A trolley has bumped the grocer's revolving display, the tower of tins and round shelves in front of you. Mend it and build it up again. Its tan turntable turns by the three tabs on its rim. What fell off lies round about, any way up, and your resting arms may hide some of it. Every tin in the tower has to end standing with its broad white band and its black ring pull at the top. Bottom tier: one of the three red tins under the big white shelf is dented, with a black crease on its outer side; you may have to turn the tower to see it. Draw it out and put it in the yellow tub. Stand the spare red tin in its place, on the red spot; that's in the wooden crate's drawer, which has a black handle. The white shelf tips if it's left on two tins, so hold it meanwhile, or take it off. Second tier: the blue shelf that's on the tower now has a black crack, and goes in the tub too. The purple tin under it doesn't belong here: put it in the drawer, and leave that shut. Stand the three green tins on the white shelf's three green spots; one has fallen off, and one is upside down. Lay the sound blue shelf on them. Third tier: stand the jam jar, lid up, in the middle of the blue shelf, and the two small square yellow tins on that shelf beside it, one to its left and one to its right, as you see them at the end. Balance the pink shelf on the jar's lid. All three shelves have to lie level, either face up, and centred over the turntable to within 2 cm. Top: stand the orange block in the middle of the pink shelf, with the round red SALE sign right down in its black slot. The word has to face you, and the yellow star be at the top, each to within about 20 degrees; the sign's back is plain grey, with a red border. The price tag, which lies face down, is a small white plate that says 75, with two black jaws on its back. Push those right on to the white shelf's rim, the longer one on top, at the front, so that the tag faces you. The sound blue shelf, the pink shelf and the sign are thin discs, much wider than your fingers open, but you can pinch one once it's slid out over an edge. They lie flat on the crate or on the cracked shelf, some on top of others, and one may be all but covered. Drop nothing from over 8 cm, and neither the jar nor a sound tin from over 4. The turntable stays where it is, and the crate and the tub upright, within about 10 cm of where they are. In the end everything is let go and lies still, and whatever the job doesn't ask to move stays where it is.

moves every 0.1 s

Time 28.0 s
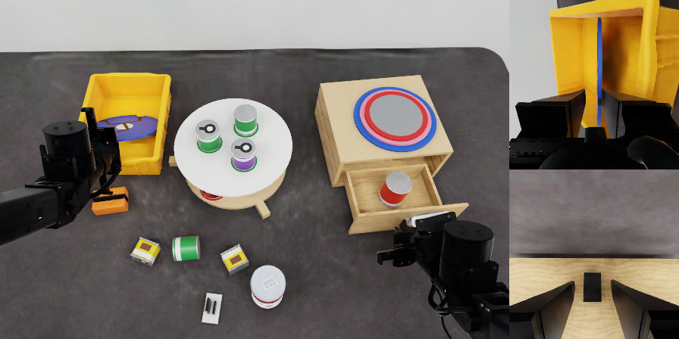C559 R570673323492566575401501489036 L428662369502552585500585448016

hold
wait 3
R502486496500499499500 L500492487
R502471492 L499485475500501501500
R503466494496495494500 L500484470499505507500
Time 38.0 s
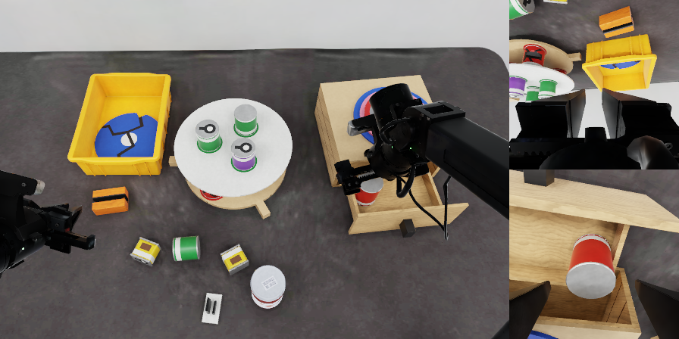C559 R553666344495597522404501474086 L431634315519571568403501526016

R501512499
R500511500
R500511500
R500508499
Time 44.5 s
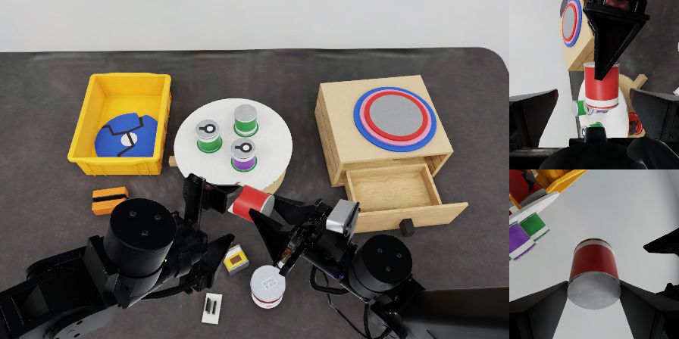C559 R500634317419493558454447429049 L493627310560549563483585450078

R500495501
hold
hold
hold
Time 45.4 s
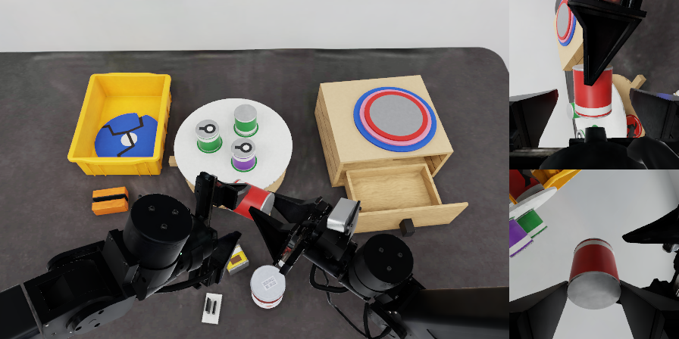C559 R500633317419491558454447429049 L495631313559551563482584449078

L508504509
L509506509499499498500
L506503505
L505500505
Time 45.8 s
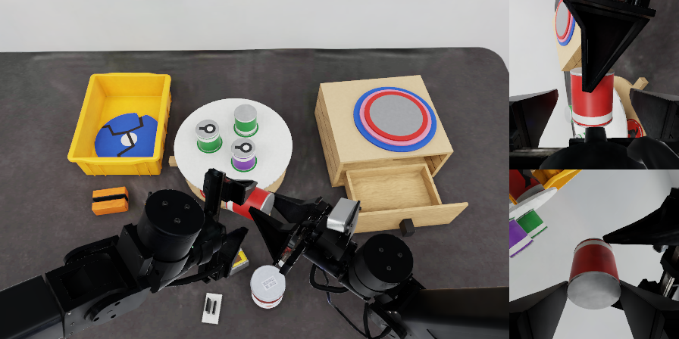C559 R500633317419492558454447429049 L498633316558551563483584448078

L505501505
L505502505
L506501505
L506501505
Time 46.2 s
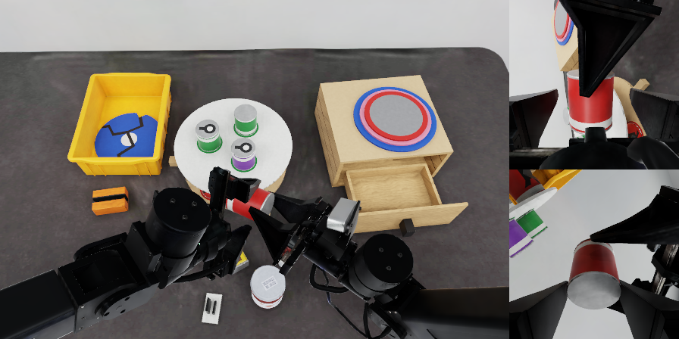C559 R500633317419492558454447429049 L499635317558551564483584448078

L506501505
L504498504500500498460
L503496502500500498460
L502496501500500498460
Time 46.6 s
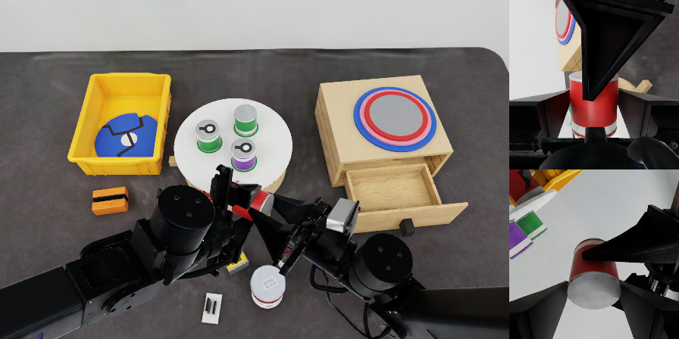C559 R500633317419492558454447429049 L500636319558550564484584448049

L502498499499500499460
L502498499499500499460
L502498500499500499460
L501499500
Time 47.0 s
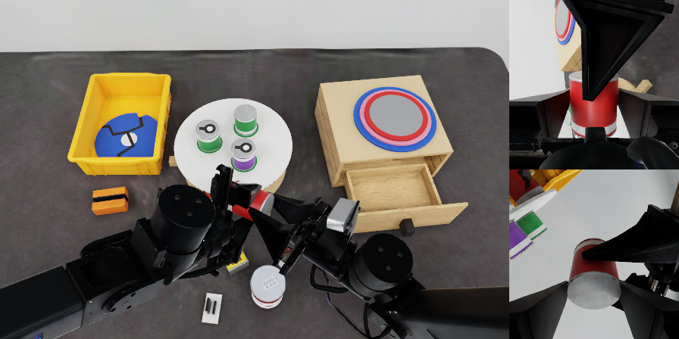C559 R500633317419492558455446429049 L500635319558550564484584448049

L501499499
L502499499
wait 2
R500500500500501500522
R500500500500501500522
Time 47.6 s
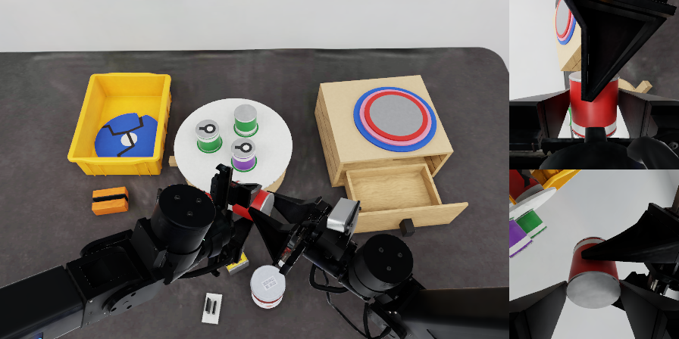C559 R500632317419490558455447429059 L500636318558551564485583447049

R500501500500500499518
R499508500498499497500 L499497502
R499508500498499497500 L499497502
R499506499 L499498502
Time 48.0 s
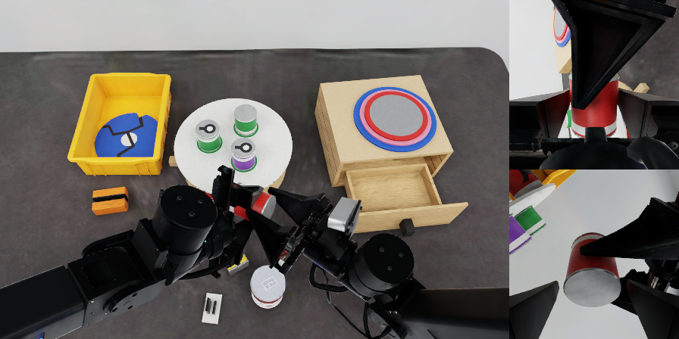C559 R500632317420491559454447429069 L501636318559551563485583447049

R499504499 L499498502
R500502499 L499498502
R500502499 L499498501
hold
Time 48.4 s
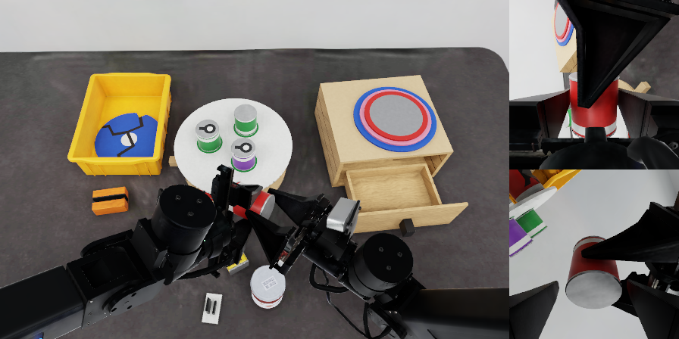C559 R500632317419492558454447429069 L500636318558551564485584447049

hold
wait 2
R510501493 L491500493506503504490
R519502486 L482500485511506509490
R519492487 L477502481514508512490
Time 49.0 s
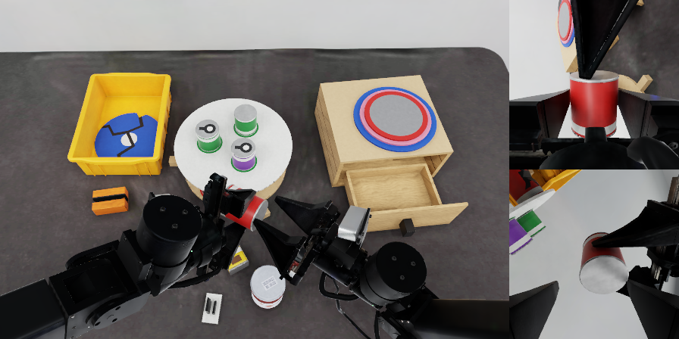C559 R503632313418491557456447428070 L497634316559548565480587454049

R516483493 L476504481515507513490
R509474496 L479506482514506513490
R505472498 L482506484511506511490
R503467500 L483505486510505511490
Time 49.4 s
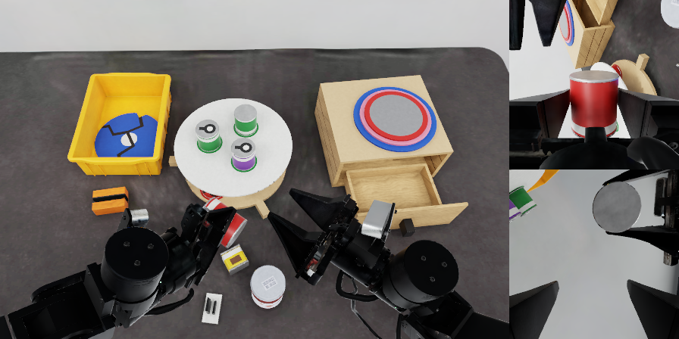C559 R508620311419490558455448428070 L489633309558543569464590475049

R501467502497501498500 L483505485510505511490
R499467503497501498500 L482506485511505511490
R499470504498501498500 L483507486509505511490
R497472511497502495505 L481507488511505512490
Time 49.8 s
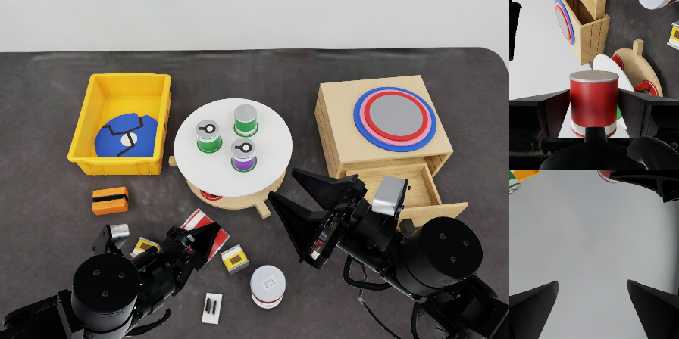C559 R508609311419491558454447428070 L483633304558540571454588488049

R495471518496503492505 L478506488513506514490
R492478527495504488505 L477507492514506515490
R490488532494504485500 L479507496514506515490
R493496523496503488500 L487507499509504511490
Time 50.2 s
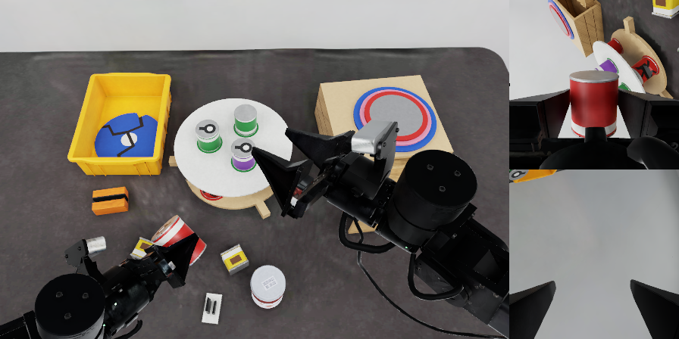C559 R504599322421507561444451433076 L474633302556535575440580508049

R493502524496502488500 L490506502508504511490
R490501531495503486500 L489506505509505511490
R491502527496502488500 L490506505508505510490
R492506527495502486500 L492505510509506511490
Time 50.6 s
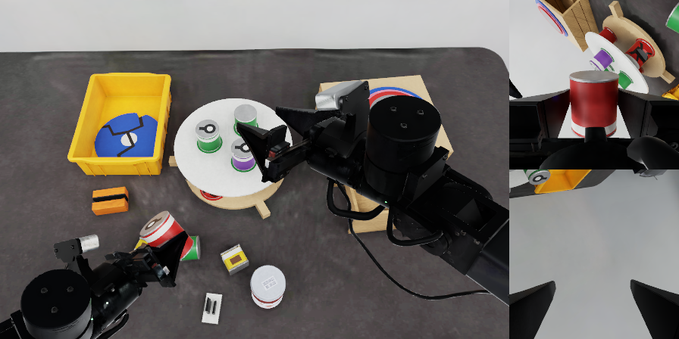C559 R500600332424523561436457437076 L470635305554534577431570518049

R491509532494502484500 L492503516512506512490
R494508524495502488500 L495503513509505509490
R495514521495502486500 L497503517510506510490
R493515524494501483500 L495503525512507512490
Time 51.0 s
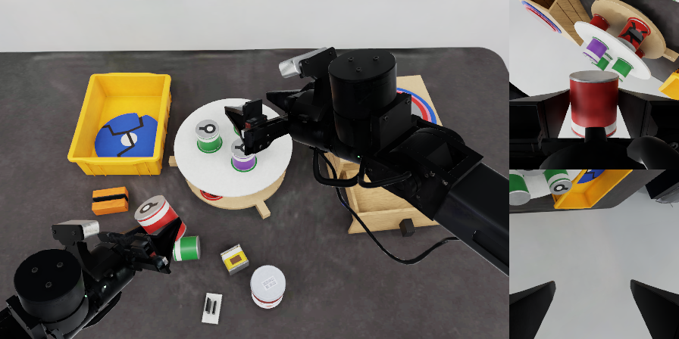C559 R496604341431541559428465440076 L466636312552532579422556529049

R494523525492501481500 L494503530515506514490
R496529521491500480500 L495501530516507514490
R498533515491499480500 L496500529517507514490
R500535511492498480500 L495499529517506514490
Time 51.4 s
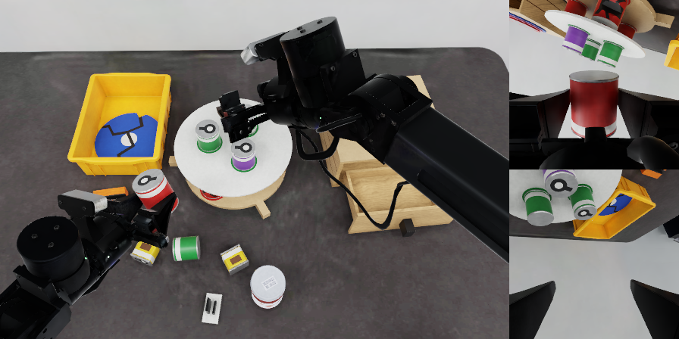C559 R494615348443563552422477442076 L462637325550527582415534540049

R502538506492498480500 L496499527517506514490
R501539503492497480500 L496499527517505514490
R501525501495498487500 L499496516511504508490
R502523500496498488500 L499494514510504507490
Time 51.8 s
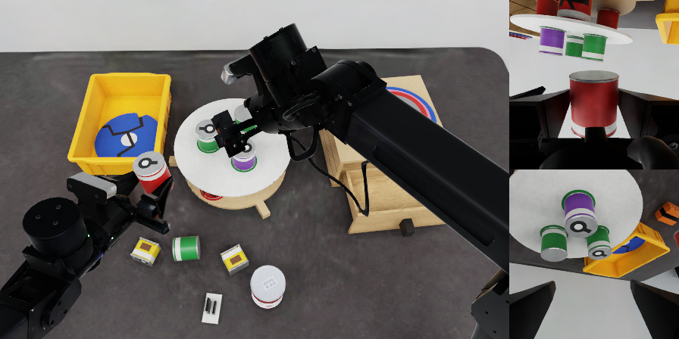C559 R494627349455578543421487441076 L460639333548524584412515546049

R502521502497498489500 L500495515510504508490
R501524502496497488500 L499498515510503508490
R502516501497499492500 L501498508507503505490
R501511501498499493500 L502495502504502501490
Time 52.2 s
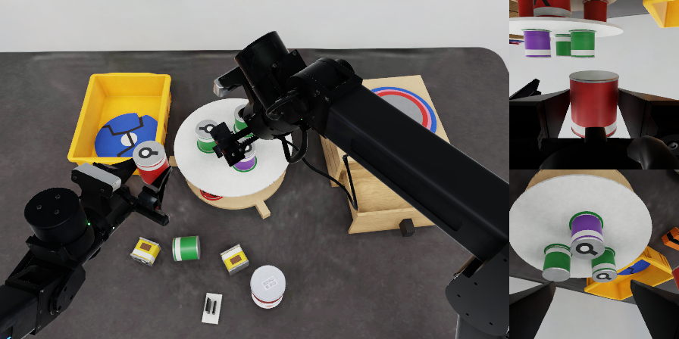C559 R494635349464585538422494438076 L458639339548520586412501548049

R500510502498499494500 L503496499502502499490
R501513501498499494500 L503498499
R501512501498499494500 L503499499
R500508502499499495500 L503500498
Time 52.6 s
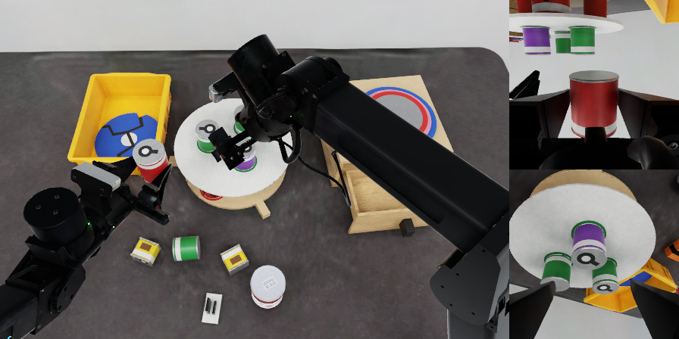C559 R494638349469588534423497436076 L459638339548518586413500549049

R500508501499499495500 L503500498
R501509501499499495500 L502500499
R501509502499499496500
R501506502499500497500
